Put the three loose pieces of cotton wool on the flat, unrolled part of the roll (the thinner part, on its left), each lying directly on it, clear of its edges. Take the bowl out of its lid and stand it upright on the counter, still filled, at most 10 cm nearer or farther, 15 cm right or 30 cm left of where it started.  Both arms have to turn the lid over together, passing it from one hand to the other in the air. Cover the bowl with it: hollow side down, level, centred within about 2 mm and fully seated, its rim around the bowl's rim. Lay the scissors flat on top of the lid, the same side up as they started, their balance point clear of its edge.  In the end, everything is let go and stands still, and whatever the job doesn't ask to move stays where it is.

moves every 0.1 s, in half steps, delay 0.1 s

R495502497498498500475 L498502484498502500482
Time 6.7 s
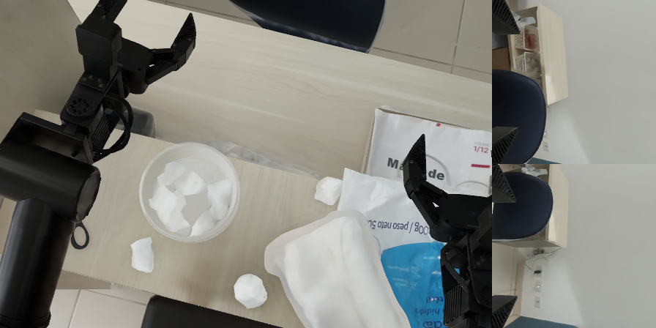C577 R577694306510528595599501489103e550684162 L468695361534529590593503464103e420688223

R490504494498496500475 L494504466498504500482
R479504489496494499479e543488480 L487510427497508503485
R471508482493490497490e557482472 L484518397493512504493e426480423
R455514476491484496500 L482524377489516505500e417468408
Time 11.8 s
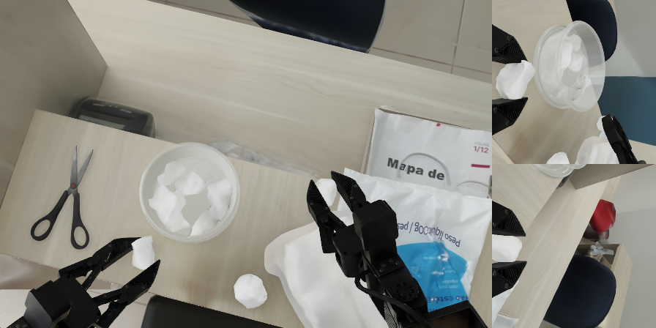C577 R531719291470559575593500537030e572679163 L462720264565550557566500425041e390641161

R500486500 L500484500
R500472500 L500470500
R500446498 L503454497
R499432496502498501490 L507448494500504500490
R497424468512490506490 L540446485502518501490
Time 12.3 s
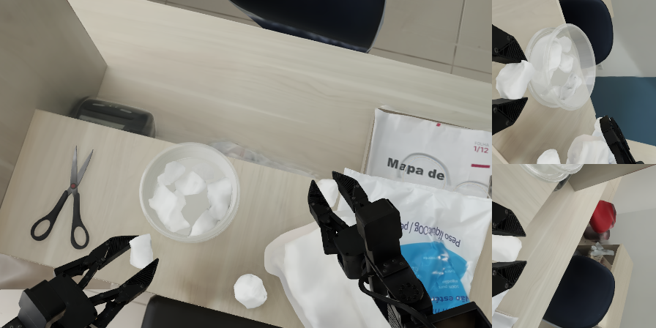C577 R531713290470560574593500537030e573678162 L463713264565550557566500425041e389638160

R496424437518486508490 L570450475505530503490
R499454400511482504490 L599454477506534499490
R497470384506480501490 L615460481505534497490
R502488378501480496490 L625466489505530495490
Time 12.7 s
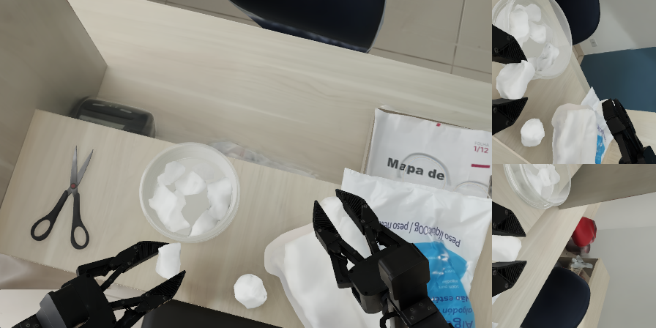C577 R529697275457548577587499549030e578664145 L480704259576550543548503412041e385642167

R504500376496478493490 L628470495503526493490
R507510373492476492490 L631476500503524493490
R509518373488474491490 L633476506503522493490
R510526376486472491490 L629482509501520496490
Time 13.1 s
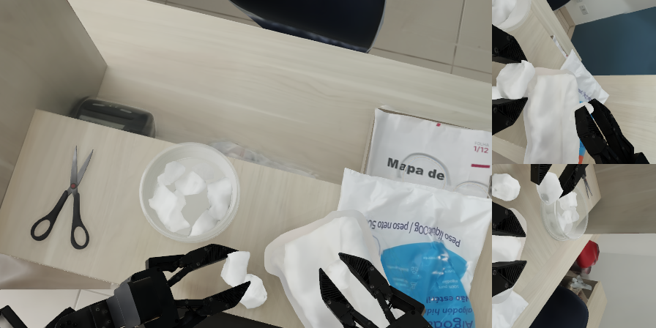C577 R530696254448551569578496562029e580643128 L502703257582549530535500406041e386659181

R512528382484470493490 L626488512501520498490
R514536409486476495490 L601496509502516500490
R514538435489482498490 L576504509502514501490
R506538466494490499490 L542520505502508501490
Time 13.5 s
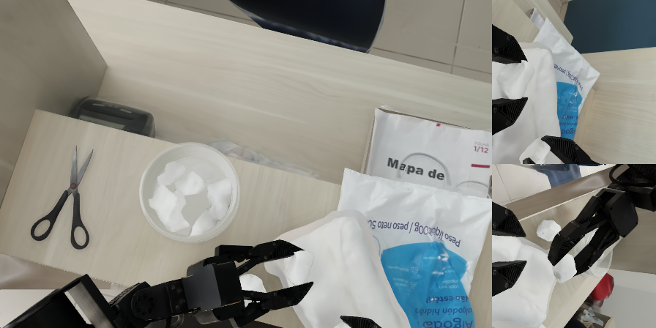C577 R532701234438558553565499576029e580627122 L523703257585550519523499403041e399678197

R504538489 L516528507
R497528497e520510514 L502530501
R498522499e517508512 L498528499
R496512499 L498514499
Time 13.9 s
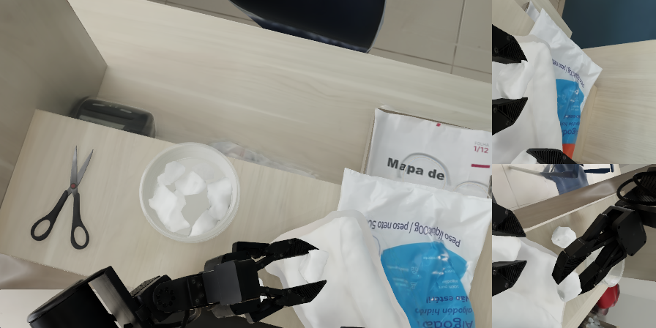C577 R533708231438559551563499578029e583627123 L527708258585549518521500402041e402681200

R498504499 L498508499
hold
hold
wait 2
R498500499500498500515 L500500500500502500515
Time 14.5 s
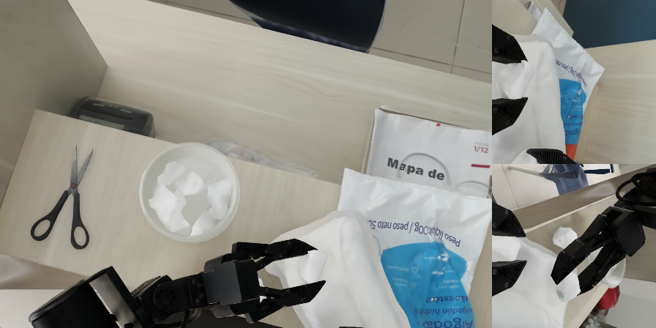C577 R532709231437559551563500578029e584628124 L527709258585550518521500402041e402680200

R498500500500498500515 L500500500500502500515
R500500500500500500512 L500500500500500500512
R500500500500500500505 L500500500500500500505
hold
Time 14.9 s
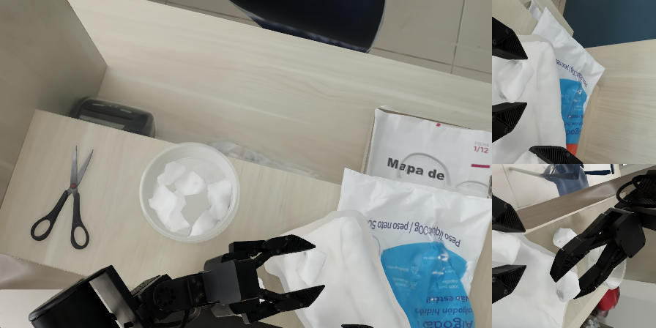C577 R532709231437559550562500578042e584628124 L527709258585550518520500402054e402680200

hold
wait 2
R505484497 L496484499
R509466494 L491470498
R509454496 L484456500
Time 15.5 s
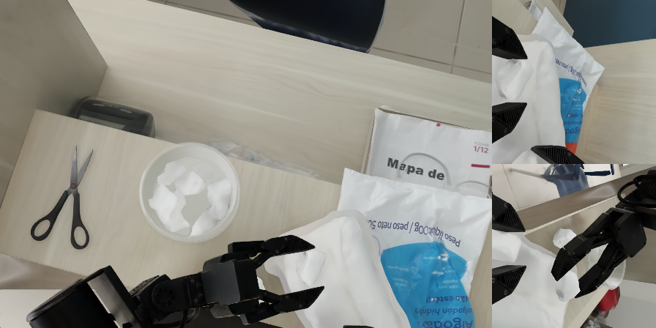C577 R533707230437559550562500579042e583626124 L526707258585550517520500402054e402680200

R508450498500502502500 L480452501500498502500
R491456533506512507500 L456460521497494503500
R475464568509520512500 L437470539497494503500
R453474597514522515500 L412490562497488505500
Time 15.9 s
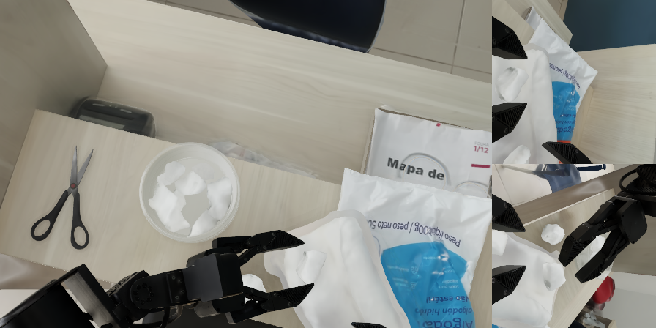C577 R533699234438556555567501574042e581625122 L520699260584551518522498402054e400679200

R443482616517522512500 L399498569497482503500
R438490619514520509500 L392508573499476504500
R438494619514520505500 L391512571499474504500
R439500619511516502500 L392516566497470505500
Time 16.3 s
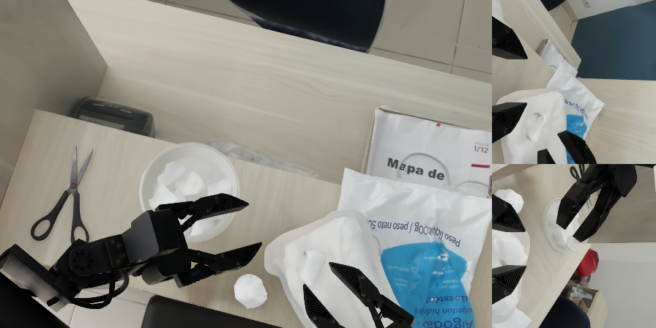C577 R523699259448547571581499559042e583649135 L498698275580553529536498407054e396674192

R441508618506516501500 L390518565497466507500
R445512624501514498500 L389518561497464507500
R440516623495512497500 L389518561496462509500
R447508617493512497500 L401514552494464510500
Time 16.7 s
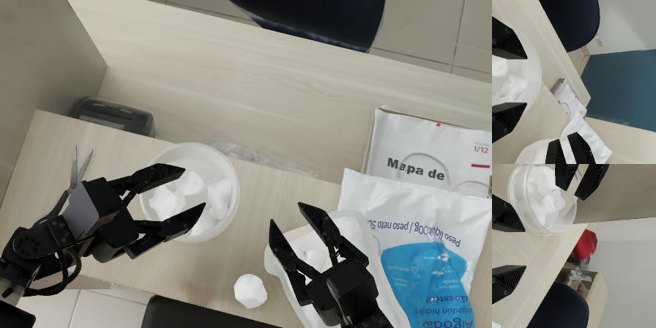C577 R514704279457550575586498550042e576672153 L478701287569557545555499416054e397672185

R450502604494510501500 L418506546496466507500
R466496574499508502500 L446500533499476504500
R478496546500506502500 L468498520500486502500e499500502
R490498521 L484500510500494502500e491498504
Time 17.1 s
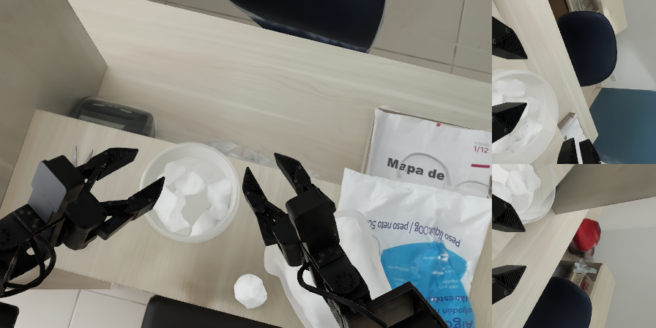C577 R506706296463553576590500544042e564685174 L464703295556561556571499429054e401674183

R496498507e503502512 L492502502
hold
hold
hold
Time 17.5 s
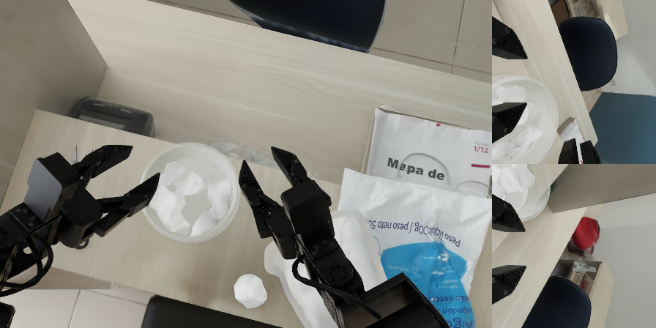C577 R505706298463553576590500543042e563686176 L462703296555561557572500430054e400673183

hold
L503506503500500500482
L506510507500500500482
L512524516500500500487
